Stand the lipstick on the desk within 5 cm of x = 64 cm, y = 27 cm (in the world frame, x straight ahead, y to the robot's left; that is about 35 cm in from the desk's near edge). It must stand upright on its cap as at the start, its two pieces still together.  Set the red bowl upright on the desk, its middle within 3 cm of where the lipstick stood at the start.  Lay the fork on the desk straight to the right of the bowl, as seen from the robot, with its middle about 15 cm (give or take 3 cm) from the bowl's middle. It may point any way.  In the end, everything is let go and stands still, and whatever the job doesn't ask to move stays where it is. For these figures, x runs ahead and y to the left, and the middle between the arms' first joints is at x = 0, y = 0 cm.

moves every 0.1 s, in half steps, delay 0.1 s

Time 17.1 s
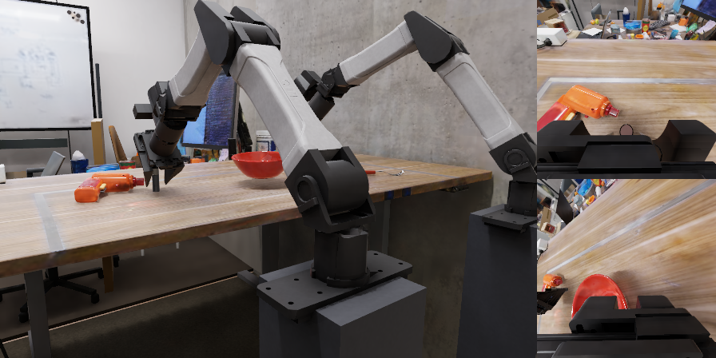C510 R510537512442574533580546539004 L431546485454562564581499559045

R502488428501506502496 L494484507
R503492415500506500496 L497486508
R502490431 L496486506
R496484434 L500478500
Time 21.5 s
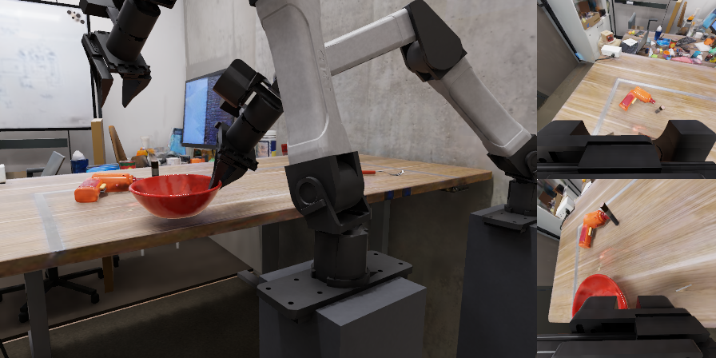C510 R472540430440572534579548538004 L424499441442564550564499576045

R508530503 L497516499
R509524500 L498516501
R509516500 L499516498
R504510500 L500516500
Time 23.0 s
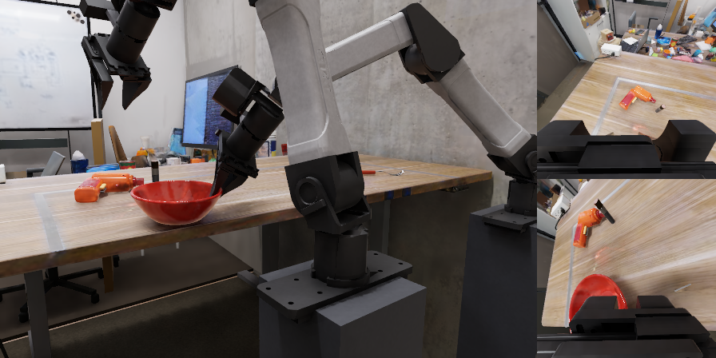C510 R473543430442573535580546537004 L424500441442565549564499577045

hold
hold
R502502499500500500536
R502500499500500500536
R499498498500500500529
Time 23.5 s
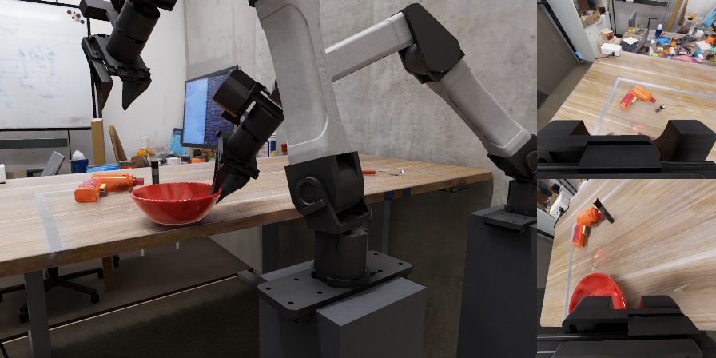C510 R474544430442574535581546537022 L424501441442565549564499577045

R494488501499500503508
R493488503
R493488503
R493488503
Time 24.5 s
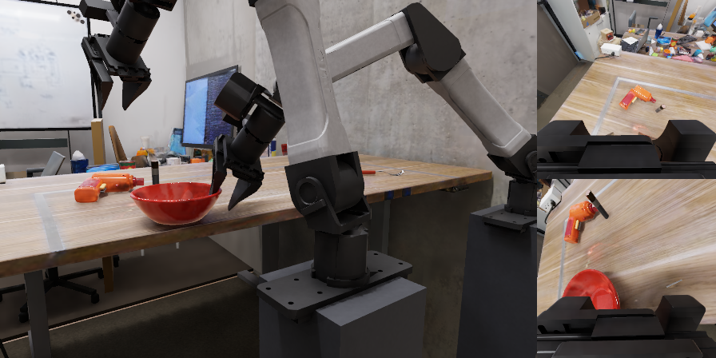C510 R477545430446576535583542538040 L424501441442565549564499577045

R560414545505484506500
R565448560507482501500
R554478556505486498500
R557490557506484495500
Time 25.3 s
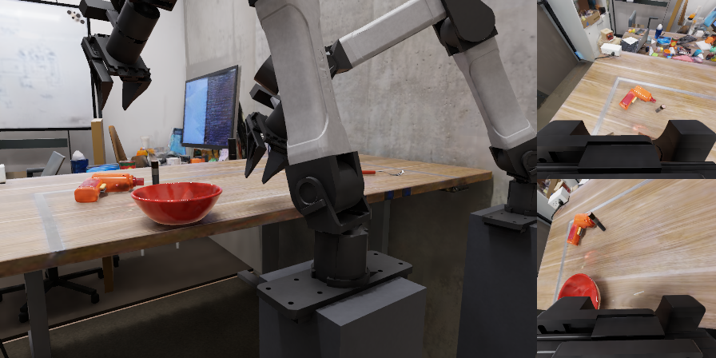C510 R494535444443576530577538551040 L424501441442565549564499577045

R554476550507480501500
R566482558508478498500
R554482550506482499500
R554480550506482499500
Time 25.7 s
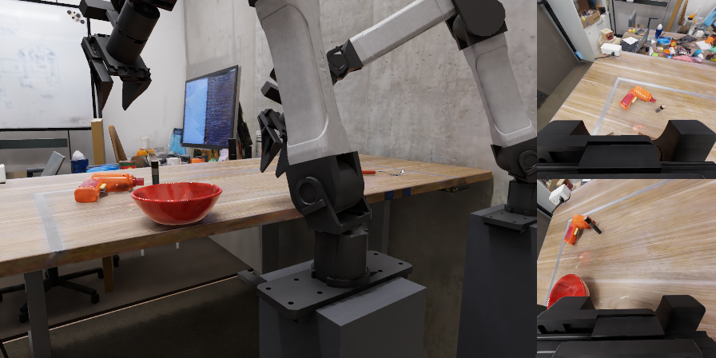C510 R502535453442577528574534558040 L424501441442565549564499577045

R555480548506478499500
R565482556506476499500
R552482547507482501500
R551482545507480501500
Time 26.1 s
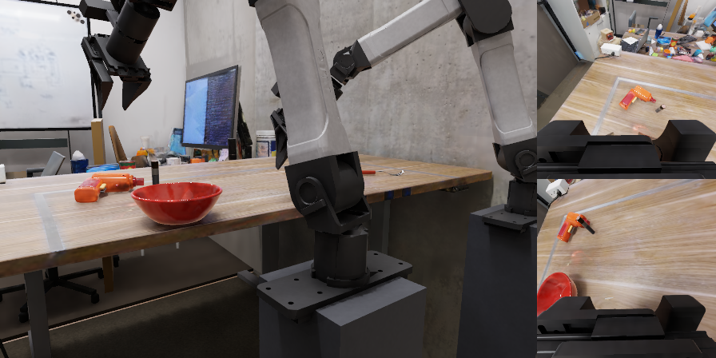C510 R510534463443578525570531564040 L424501441442565549564499577045

R554482546507478501500
R564484552509476500500
R554484546507482501500
R555486543509480500500
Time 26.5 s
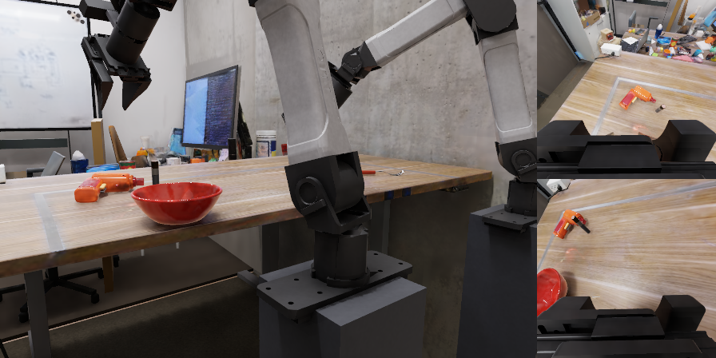C510 R517534472442578523565528571040 L424501441442565549564499577045

R559488543508478498500
R570490552507476497500
R557488542506482499500
R555488539508480498500
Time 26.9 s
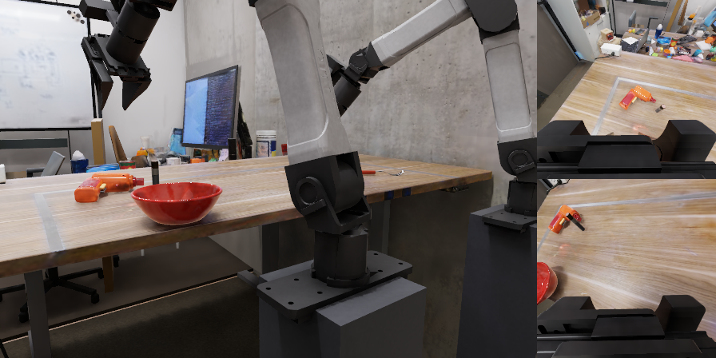C510 R525533481442579520560525576040 L424501441442565549564499577045

R558488540508478498500
R566486549508476498500
R553484544509482500500
R549480544510480502500
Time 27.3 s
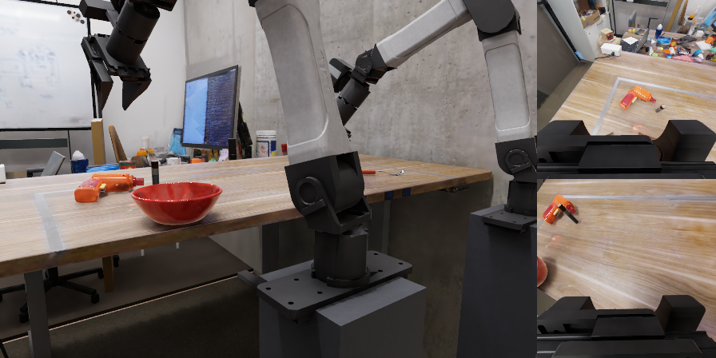C510 R534535489443581516554522581040 L424501441442565549564499577045

R548478548512478501500
R553476557512476503500
R537472556513482505500
R534474559515480504500
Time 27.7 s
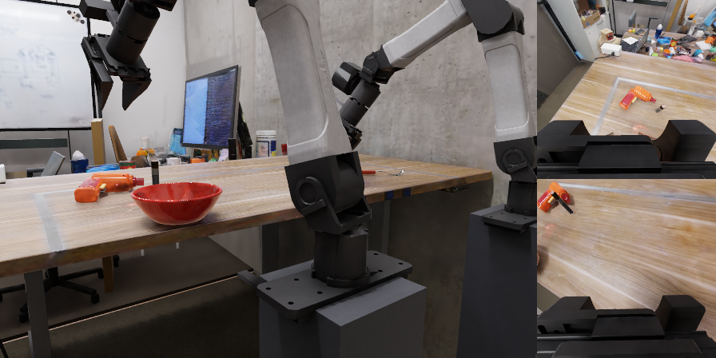C510 R544535496444582513548519586040 L424501441442565549564499577045

R540480559512478501500
R549488568511476499500
R539496557511482499500
R538498555512480501500
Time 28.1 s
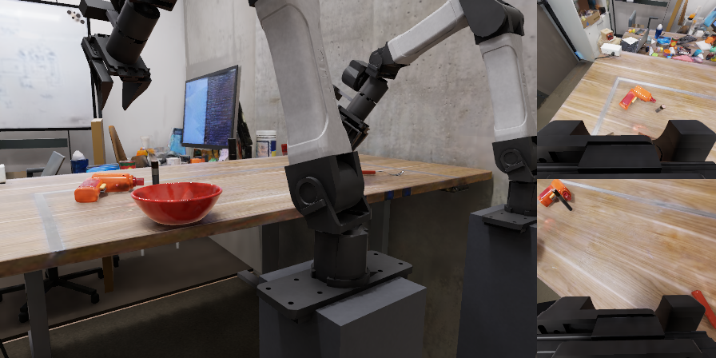C510 R551532505444582511541515590040 L424501441442565549564499577045

R542496558511478499500
R549496570511476499500
R541494560511482499500
R540496559513480500500
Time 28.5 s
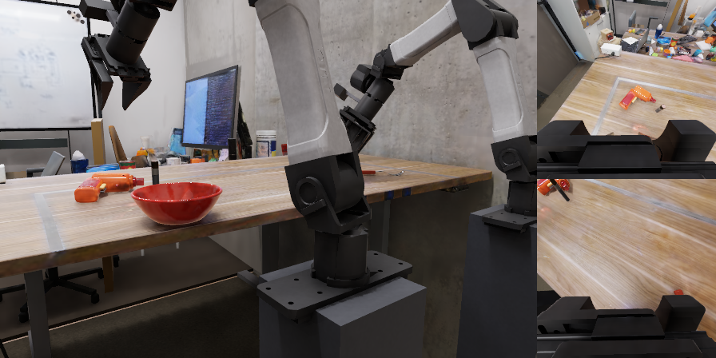C510 R559533513445583508533513594040 L424501441442565549564499577045

R541498560513478499500
R548500571513478499500
R541502560513484499500
R544502561513482499500
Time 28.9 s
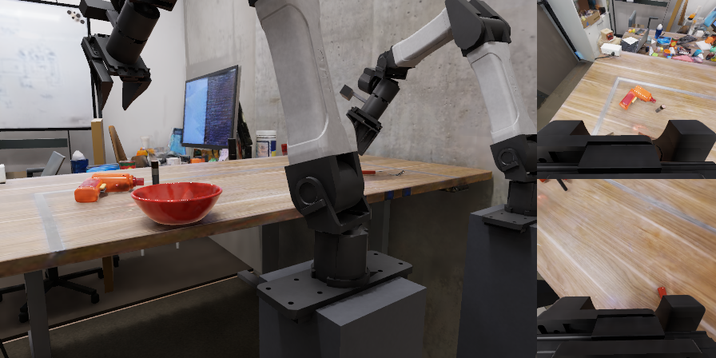C510 R566533522446584506525509596040 L424501441442565549564499577045

R545504561510480498500
R548506571513478499500
R544506561513482499500
R536506554511484499500
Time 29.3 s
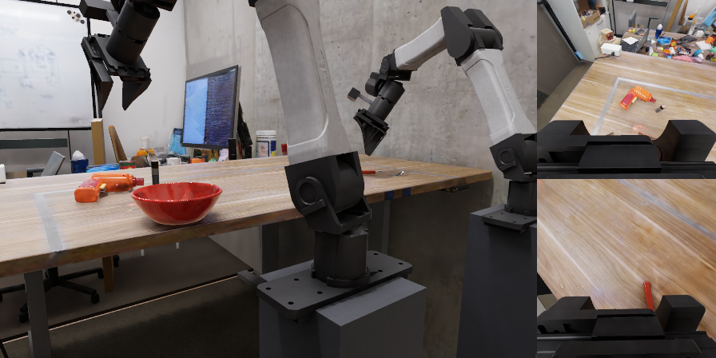C510 R574535531447585504517506598040 L424501441442565549564499577045

R528504547509486500500
R524506544509490500500
R526508537507492501500
R523506531504494500500
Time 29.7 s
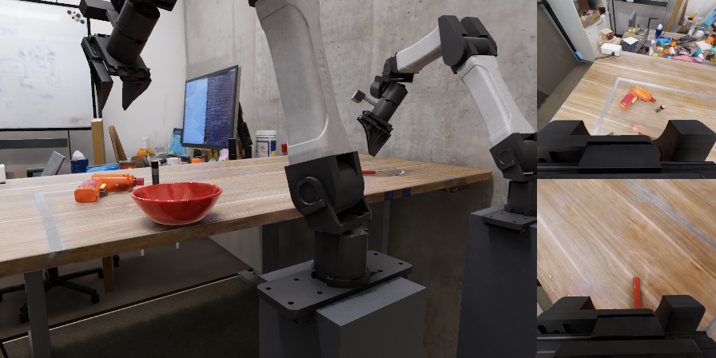C510 R578536537447585503510503599040 L424501441442565549564499577045

R519504527
R516504526
R517504523503498501500
R518504520
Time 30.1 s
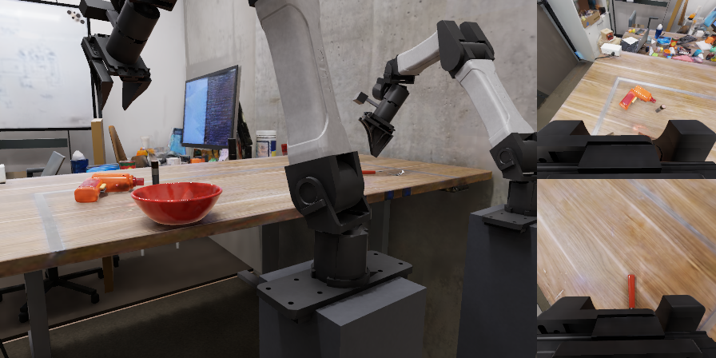C510 R580536540448585503508502600040 L424501441442565549564499577045

R519506522503498501500
R515504518
R510502513
R508502507
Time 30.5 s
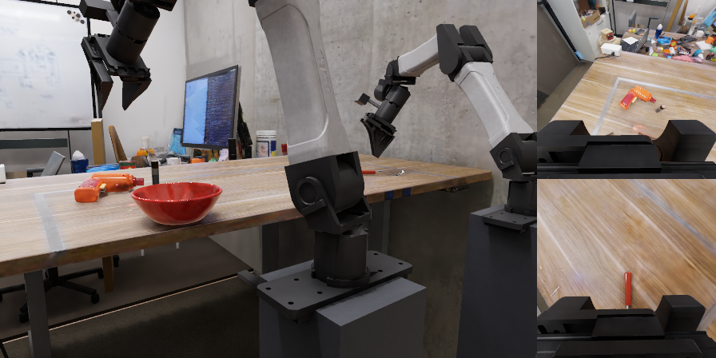C510 R582537542448585503506501600040 L424501441442565549564499577045

R506500508
R506502508
R506500508
R507502506
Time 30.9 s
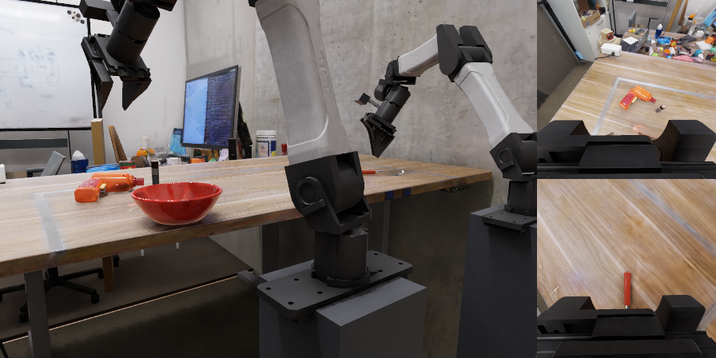C510 R582537543447585503506501600040 L424501441442565549564499577045

R505502502
hold
hold
hold
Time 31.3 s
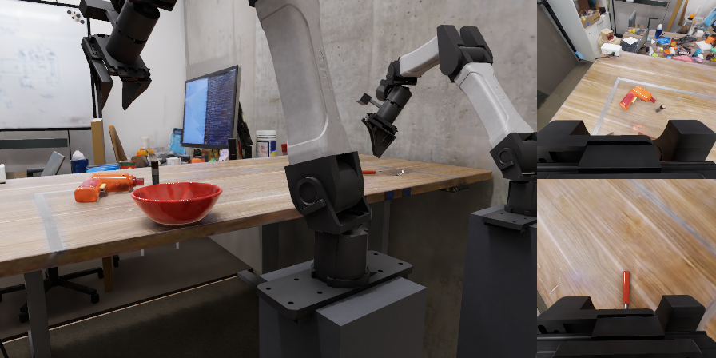C510 R583537543447585503507501600040 L424501441442565549564499577045

hold
R489522501
R481538502
R479548497497502497500
R481558482491502495500
R478556477489502496500
